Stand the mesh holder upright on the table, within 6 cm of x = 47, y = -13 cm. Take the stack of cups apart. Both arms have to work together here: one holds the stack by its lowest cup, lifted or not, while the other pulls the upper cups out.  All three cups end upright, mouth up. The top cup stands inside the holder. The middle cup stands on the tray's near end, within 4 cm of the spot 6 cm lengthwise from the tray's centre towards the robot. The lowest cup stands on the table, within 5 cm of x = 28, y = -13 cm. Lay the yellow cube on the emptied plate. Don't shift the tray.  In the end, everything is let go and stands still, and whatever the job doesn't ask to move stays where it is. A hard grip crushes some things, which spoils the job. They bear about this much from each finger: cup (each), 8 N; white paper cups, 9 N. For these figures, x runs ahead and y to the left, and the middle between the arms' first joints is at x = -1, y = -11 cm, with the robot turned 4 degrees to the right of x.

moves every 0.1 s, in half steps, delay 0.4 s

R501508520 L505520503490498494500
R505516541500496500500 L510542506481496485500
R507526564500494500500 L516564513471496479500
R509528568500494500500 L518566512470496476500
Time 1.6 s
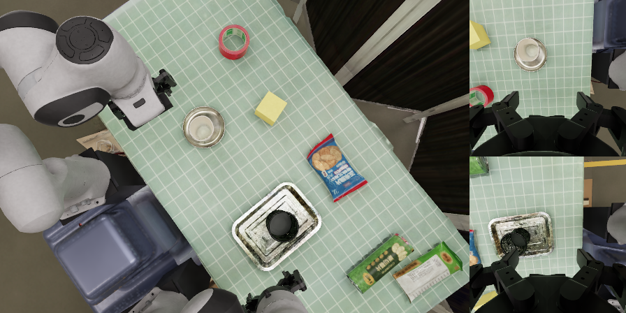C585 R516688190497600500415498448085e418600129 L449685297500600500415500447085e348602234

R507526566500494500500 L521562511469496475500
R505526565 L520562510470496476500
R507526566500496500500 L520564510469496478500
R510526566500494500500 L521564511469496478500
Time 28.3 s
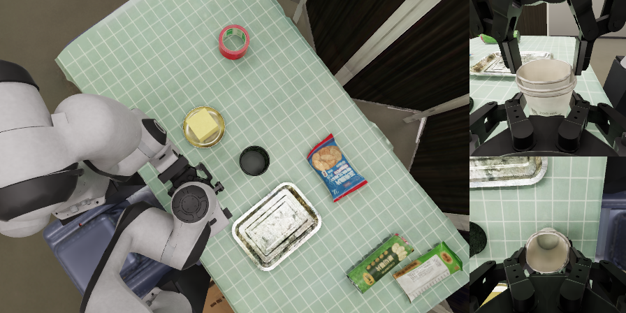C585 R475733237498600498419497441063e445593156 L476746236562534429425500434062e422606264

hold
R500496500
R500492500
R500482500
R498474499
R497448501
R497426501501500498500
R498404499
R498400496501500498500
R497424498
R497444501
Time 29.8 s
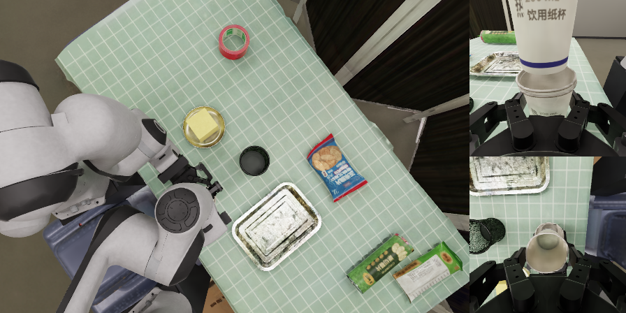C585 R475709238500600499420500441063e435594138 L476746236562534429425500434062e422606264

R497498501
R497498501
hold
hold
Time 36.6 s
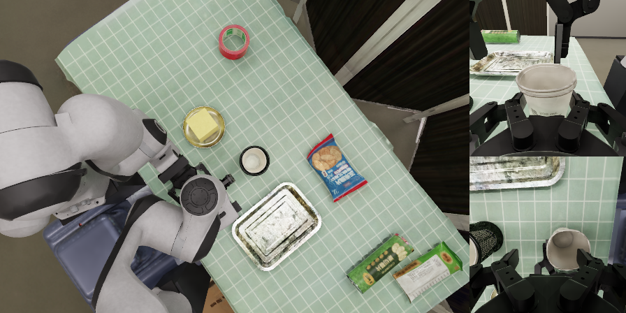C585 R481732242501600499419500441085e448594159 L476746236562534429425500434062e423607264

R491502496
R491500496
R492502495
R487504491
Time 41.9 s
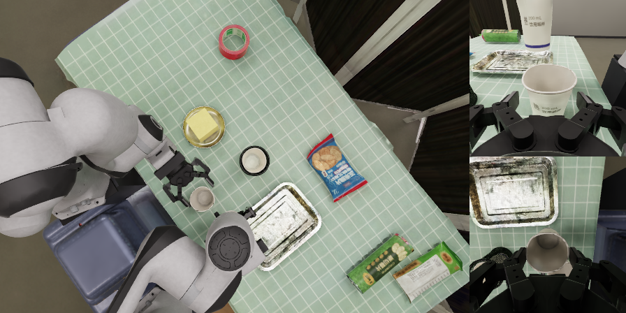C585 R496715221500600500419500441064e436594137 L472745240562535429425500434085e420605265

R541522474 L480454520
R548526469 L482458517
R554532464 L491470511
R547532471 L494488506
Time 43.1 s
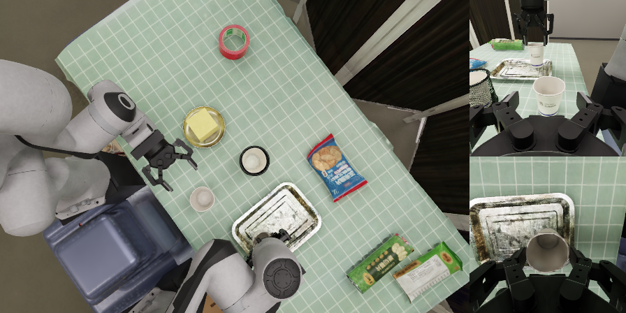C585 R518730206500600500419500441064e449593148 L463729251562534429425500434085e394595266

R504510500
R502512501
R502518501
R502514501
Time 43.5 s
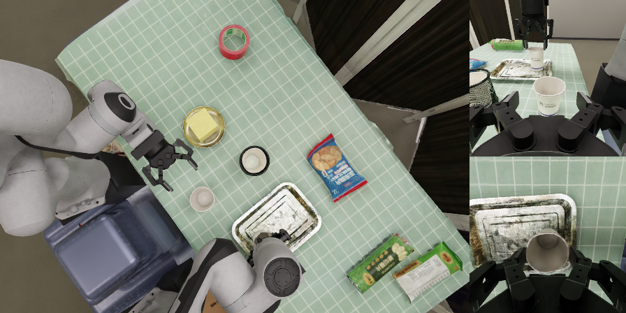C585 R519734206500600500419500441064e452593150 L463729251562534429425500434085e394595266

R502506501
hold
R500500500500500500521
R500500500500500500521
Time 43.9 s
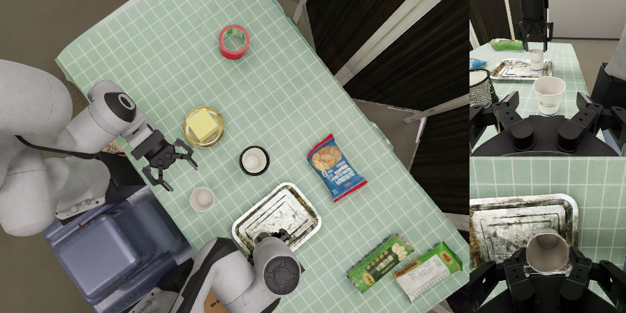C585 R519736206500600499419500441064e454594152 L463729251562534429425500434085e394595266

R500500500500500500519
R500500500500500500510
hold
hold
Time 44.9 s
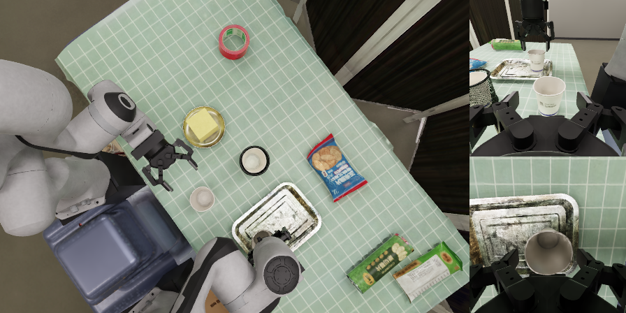C585 R519736206500600500419500441085e453594151 L463729251562534429425500434085e394595266

R499450497
R500484496
R501496498
hold
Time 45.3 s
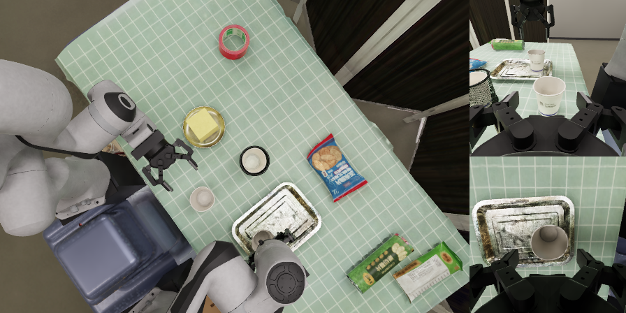C585 R519723206500600500419500441085e446593144 L463729251562534429425500434085e394595266

hold
hold
hold
hold
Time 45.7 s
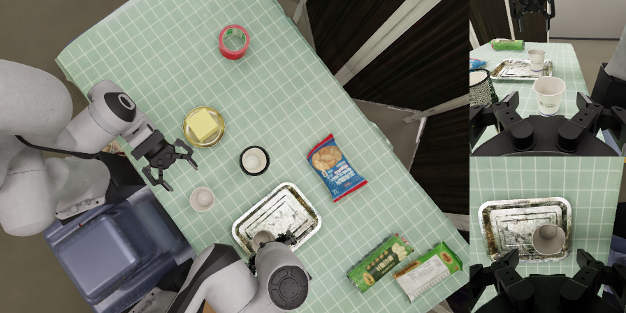C585 R519719206500600500419500441085e442593141 L463729251562534429425500434085e394595266

hold
hold
hold
hold
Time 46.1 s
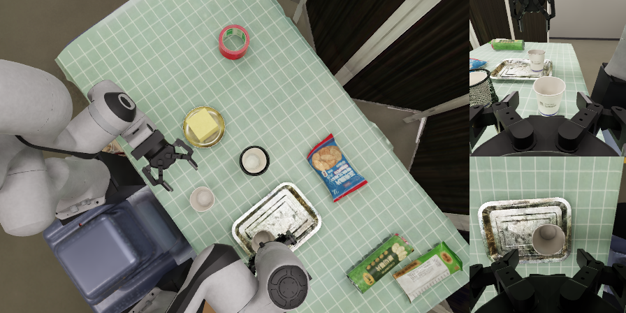C585 R519719206500600500419500441085e442593141 L463729251562534429425500434085e394595266

hold
hold
hold
hold
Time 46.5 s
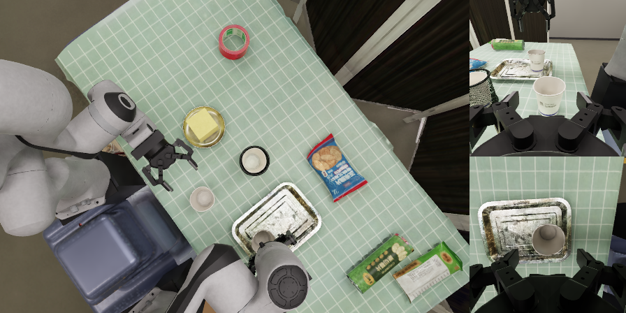C585 R519719206500600499419500441085e442593141 L463729251562534429425500434085e394595266

hold
hold
hold
hold
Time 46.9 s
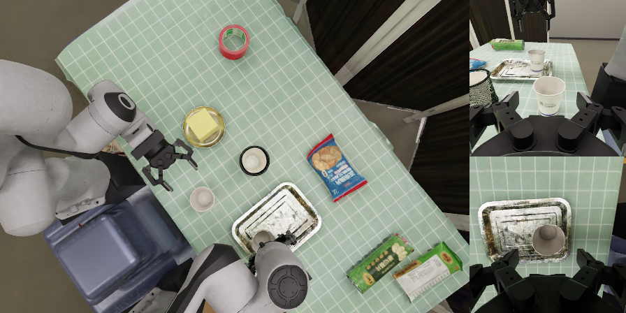C585 R519719206500600499419500441085e442593141 L463729251562534429425500434085e394595266

done
